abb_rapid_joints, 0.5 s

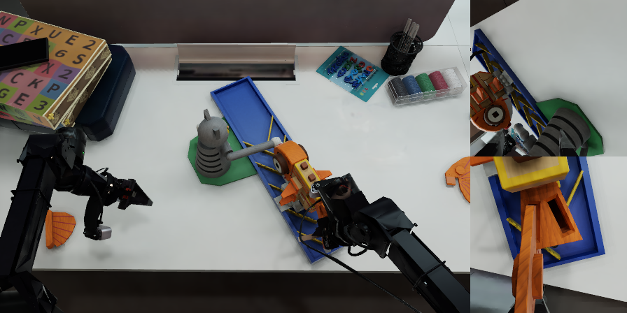R joints 29 76 66 -63 5 16, 250 -183 135, 26 6 -96, 22 -98 -1, 4. L joints 5 99 87 -83 41 -152, 308 212 167, -3 -66 -75, 34 70 -63, 36. Camera 5 1 938, 47 2 -88, 0 -100 -2
T_ROB_R: MoveAbsJ [29.3,75.8,65.7,-62.8,5.1,15.7], vmax, fine, tool0;
T_ROB_R: g_MoveTo 4.3;
T_ROB_L: MoveAbsJ [4.6,98.6,86.7,-83.0,41.0,-151.9], vmax, fine, tool0;
T_ROB_L: g_MoveTo 36.2;

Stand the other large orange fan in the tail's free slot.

T_ROB_R: MoveAbsJ [29.4,76.1,65.7,-63.5,5.4,15.7], vmax, fine, tool0;
T_ROB_R: g_MoveTo 40.4;
T_ROB_L: g_MoveTo 36.4;
